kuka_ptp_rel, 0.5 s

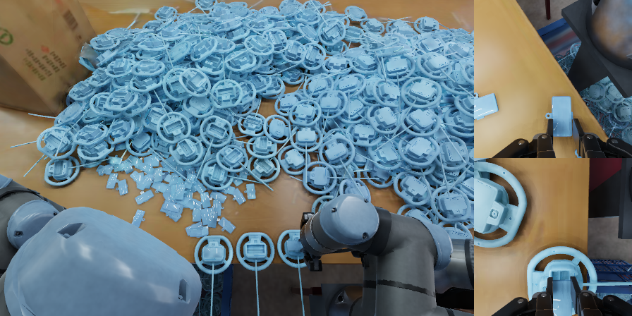R joints -15 -47 -157 -66 90 165, 171 -177 49, 0 0 -100, -100 0 0, 23. L joints -27 -68 -153 -70 92 -175, 175 371 16, -18 -29 -94, -85 53 0, 26. Camera 78 -1 750, 45 0 -89, 0 -100 0

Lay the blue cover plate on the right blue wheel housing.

R: PTP_REL {A1 -0.23, A2 0.55, A3 -0.53, A4 -0.02, A5 0.00, A6 -0.23}
R: GRIP(0.0)
L: PTP_REL {A1 0.03, A2 -0.04, A3 -0.01, A4 0.05, A5 0.06, A6 0.04}
